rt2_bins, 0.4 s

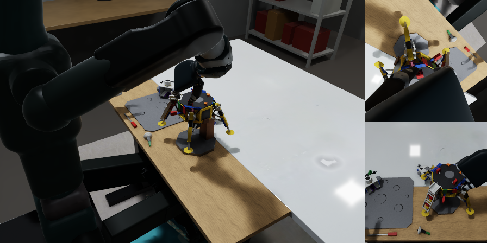R 401 -86 239, 7 29 -95, -62 76 19, 27, tips -30 58 214, -22 101 207, -28 67 143, -46 80 131, -69 90 130. L 369 291 155, 94 -32 15, 35 91 -22, 49, tips 4 58 219, 0 125 214, 16 74 153, 34 84 140, 58 94 142. Camera -34 -789 747, 42 69 -58, 85 -52 -1

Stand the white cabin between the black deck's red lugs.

0 110 123 123 146 149 123 166 128 128 128 128 128 128 128 128 128 128 128 128 128 128 128 160 125 107 136 136 142 107 128 128 128 128 128 128 128 128 128 128 128 128 128 128 128
